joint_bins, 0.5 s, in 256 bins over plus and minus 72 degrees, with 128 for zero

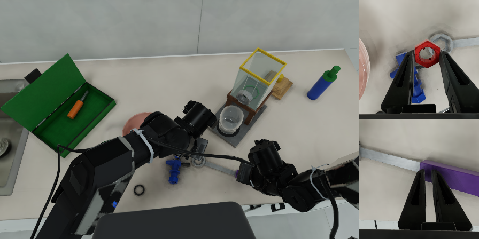R joints 27 99 -23 -21 -5 43, 262 -208 33, 40 20 -90, -27 -91 -32, 4. L joints -53 138 -122 46 11 -17, 342 -57 88, 28 -22 -93, -52 -85 5, 28. Camera 98 -2 722, 47 -4 -88, -9 -100 0

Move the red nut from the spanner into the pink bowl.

128 128 128 128 128 128 10 158 117 137 125 96 161 50
